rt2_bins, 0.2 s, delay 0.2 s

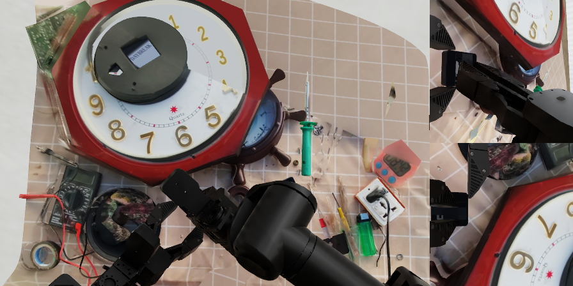R 250 60 36, 20 26 -94, 78 -62 0, 18. L 223 87 23, 59 -45 -67, -60 -80 1, 55. Camera 183 28 1115, 17 1 -98, 5 -100 0

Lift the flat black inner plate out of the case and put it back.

0 118 115 136 128 127 128 221 128 128 128 128 128 128 151
